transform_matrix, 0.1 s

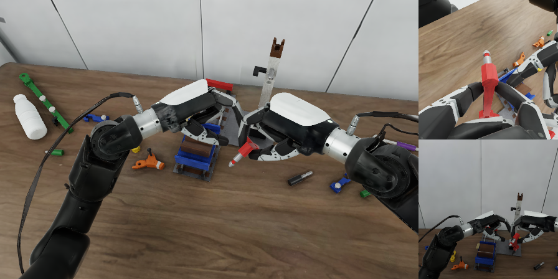R 442 -82 216, -27 54 -80, 64 72 27, 11, tips -7 140 175, -4 171 170, -12 129 110, -34 125 105, -51 127 109. L 482 -53 203, -43 -80 -42, 67 -60 45, 30, tips 53 130 170, 49 182 163, 41 132 105, 62 128 97, 78 128 96. Camera 170 -50 759, 46 6 -88, 12 -99 -1
right matrix: -0.718 0.643 -0.266 0.442 0.441 0.716 0.541 -0.082 0.538 0.272 -0.798 0.216; gripper: 0.011; thumb: -0.007 0.140 0.175; index: -0.004 0.171 0.170; middle: -0.012 0.129 0.110; ring: -0.034 0.125 0.105; little: -0.051 0.127 0.109
left matrix: 0.608 0.667 -0.431 0.482 0.090 -0.597 -0.797 -0.053 -0.789 0.446 -0.423 0.203; gripper: 0.030; thumb: 0.053 0.130 0.170; index: 0.049 0.182 0.163; middle: 0.041 0.132 0.105; ring: 0.062 0.128 0.097; little: 0.078 0.128 0.096

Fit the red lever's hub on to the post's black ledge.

right matrix: -0.711 0.650 -0.268 0.443 0.426 0.701 0.572 -0.077 0.560 0.293 -0.775 0.219; gripper: 0.000
left matrix: 0.606 0.666 -0.434 0.480 0.090 -0.600 -0.795 -0.059 -0.790 0.443 -0.424 0.202; gripper: 0.029; thumb: 0.053 0.131 0.170
